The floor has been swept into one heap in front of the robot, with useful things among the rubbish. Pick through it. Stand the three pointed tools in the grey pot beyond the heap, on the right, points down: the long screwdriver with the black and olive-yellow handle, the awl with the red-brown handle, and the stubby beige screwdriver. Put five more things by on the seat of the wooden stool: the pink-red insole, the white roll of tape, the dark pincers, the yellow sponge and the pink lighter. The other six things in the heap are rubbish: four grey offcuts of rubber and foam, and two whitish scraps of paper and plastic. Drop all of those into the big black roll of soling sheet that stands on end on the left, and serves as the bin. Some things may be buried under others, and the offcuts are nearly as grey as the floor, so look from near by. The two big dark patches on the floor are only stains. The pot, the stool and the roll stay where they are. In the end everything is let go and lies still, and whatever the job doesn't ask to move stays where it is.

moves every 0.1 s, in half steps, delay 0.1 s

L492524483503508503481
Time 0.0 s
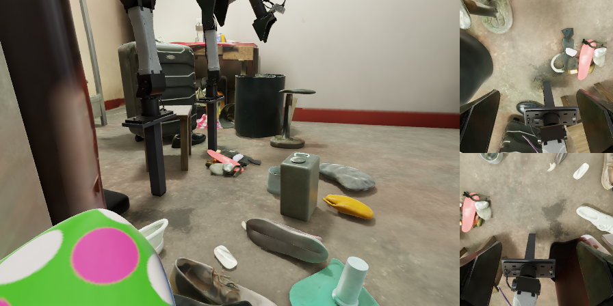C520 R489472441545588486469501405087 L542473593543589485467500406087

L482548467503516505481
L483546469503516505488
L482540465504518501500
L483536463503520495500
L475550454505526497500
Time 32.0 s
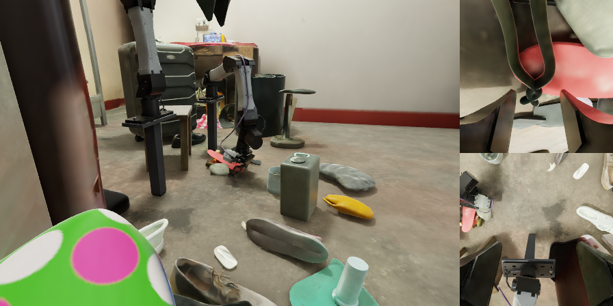C520 R489472441545588486469501405087 L512618533482597513417478552050

L503514497
L503508495
L502508498500500498460
L502508498500500498460
L500506500500500498465
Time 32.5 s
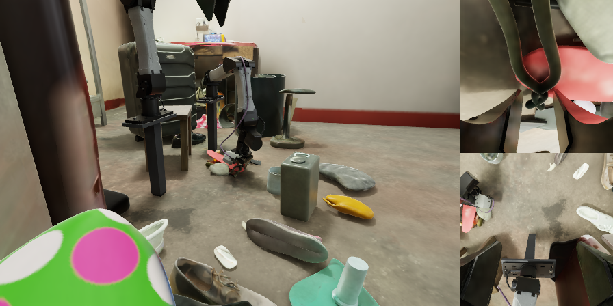C520 R489472441545588486469501405087 L512619533483598513417478552034

L498506500500500498467
L500506500500500498467
L500506500500500500467
L500494500
L500480500
L500460500
L498440502
L498412502
L502382498
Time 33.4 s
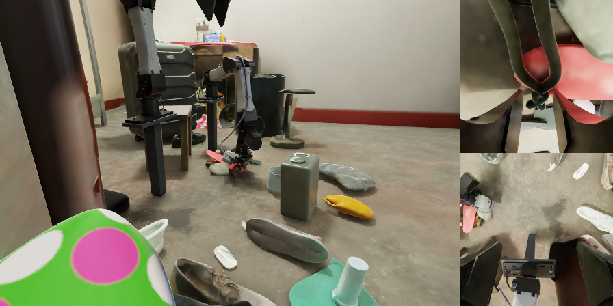C520 R489472441545588486469501405087 L511619534483598513417478552033

L509354486
L512336479
L509368486
L502408500
L495444515507498503490
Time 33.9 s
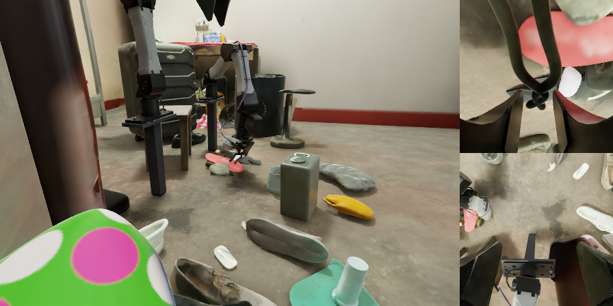C520 R489472441545588486469501405087 L513601530485598510417482553033

L491456523509498504490
L492456518507498505490
L496458509
L503462497
L505472493
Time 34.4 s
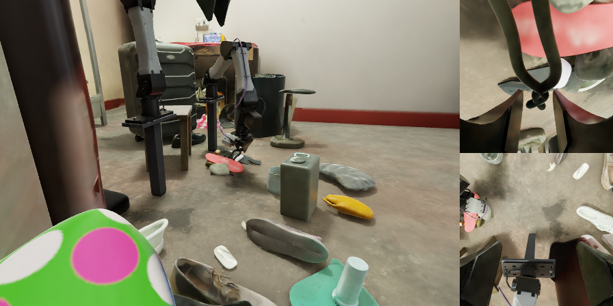C520 R489472441545588486469501405087 L511599534483597514418478552033

L503488497
L499500504
L497506507
L497506505
L498506502
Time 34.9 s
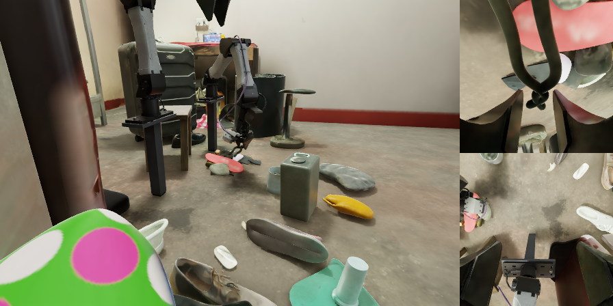C520 R489472441545588486469501405087 L512595533483598513418479552033

L498506502
L498506500
L498506500
L498506500
L498506500
L498504498
L498504500
L498504500
L498504500
L498504500
L500504500
L500504500
L492474502
L487446505500498498490
L463416517499492496490
L446386516494488493490
L428374517491484490490
L415380524491482490490
L410392535494478491490
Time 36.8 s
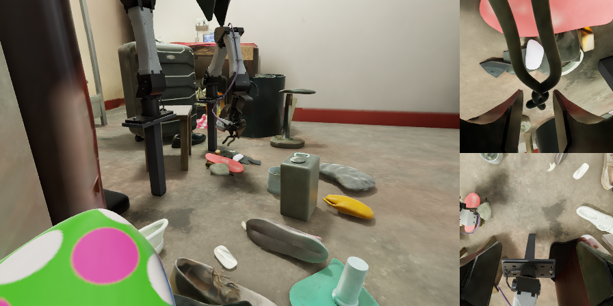C520 R489472441545588486469501405087 L502581540484598513415480549033

L409400540494474491490
L409400540494472491490
L407398540494472491490
L405400542494472493490
L404404547496472493490
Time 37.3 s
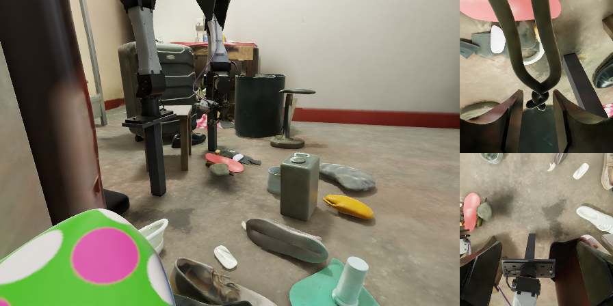C520 R489472441545588486469501405087 L483562548488599508409486540033

L401410553496470493490
L398416558498468492490
L408432556500468490490
L419448551500468490490
L431462547499470488490
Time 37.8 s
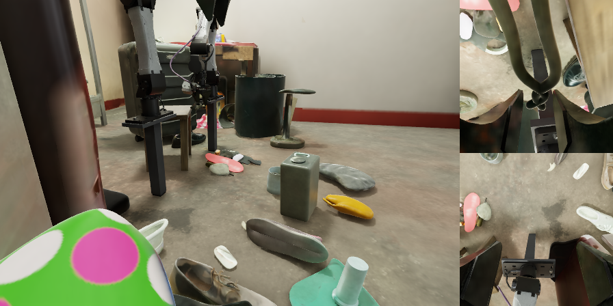C520 R489472441545588486469501405087 L461546557490599503406490531033

L460474532497474488490
L459478526495476487490
L452480525491476488490
L437478529489478486490
L453480519490480490490
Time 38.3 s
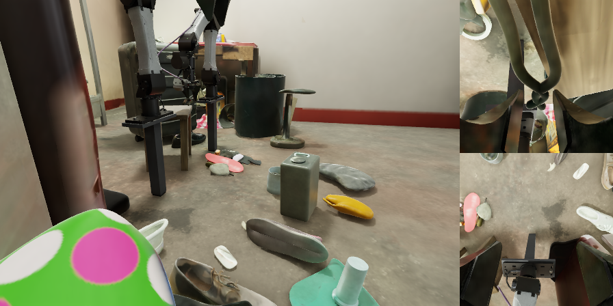C520 R489472441545588486469501405087 L450543565494600505403494522033

L455482517490476490490
L448482514487476489490
L431482520485478489490
L444480507484480493490
L443484501482476494490
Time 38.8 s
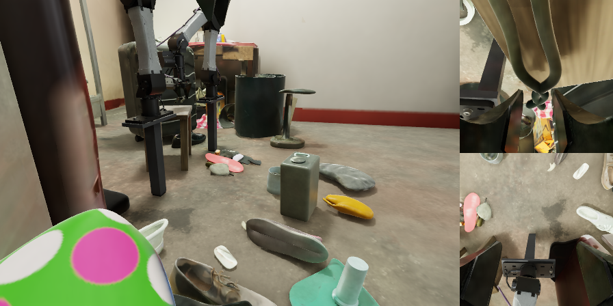C520 R489472441545588486469501405087 L437542576500600505401499517033

L437490504482476492490
L432492507484480491490
L436506507485482495490
L450516497483480496490
L457522491483484498490
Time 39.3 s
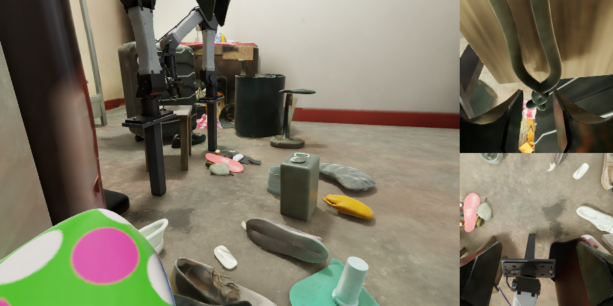C520 R489472441545588486469501405087 L428543583505600503400505509033

L461516482482488502490
L469518474482492504490
L475520471483494506490
L479524472484496504490
L484526475484498504490
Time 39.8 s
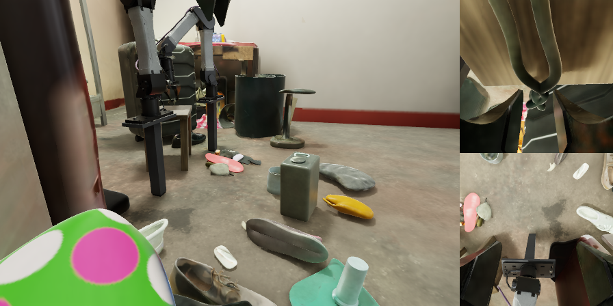C520 R489472441545588486469501405087 L424546584507600502400507503033

L488524476486500503490
L489522478486500503490
L486522476486500503490
L488522476486500503490
L489516478486500503490
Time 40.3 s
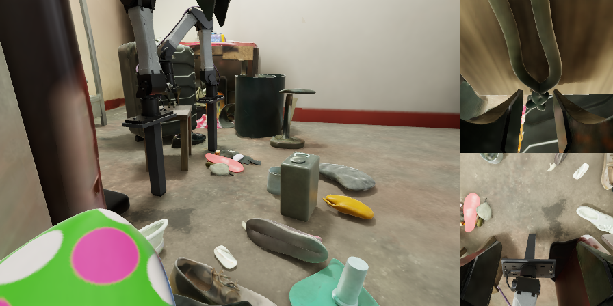C520 R489472441545588486469501405087 L424550584506600502400506502033

L489510478486500503490
L489506478486500501514
L489506478486500501512
L489506478488500501511
L490504482490500502500
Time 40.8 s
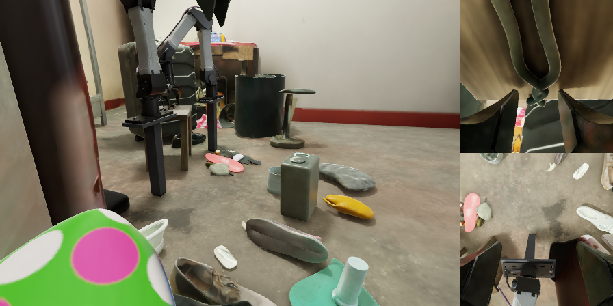C520 R489472441545588486469501405087 L424552583506600500400506502045

L493504485492500502500
L494500491
L497500495
hold
hold
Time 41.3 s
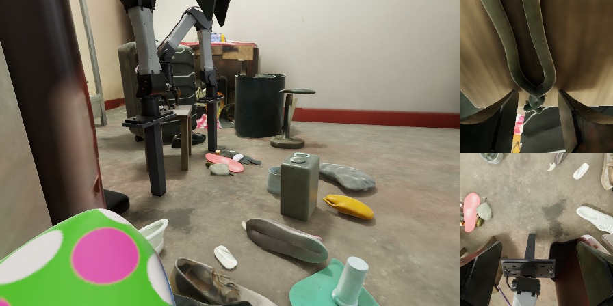C520 R489472441545588486469501405087 L423552581505600495400506502045

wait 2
L498466500
L500434498
L520410481504490499500
L545394463504478499500
L576424456509468494540
L593458460512466491540
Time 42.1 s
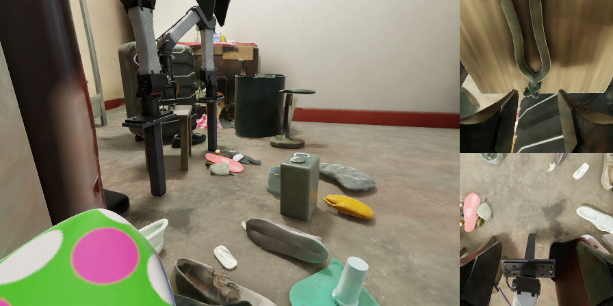C520 R489472441545588486469501405087 L424542575504600494400503493052

L586484474514474491527
L581494475515476493500
L581498475514474497500
L575502479514476497500
L575508479516476496500
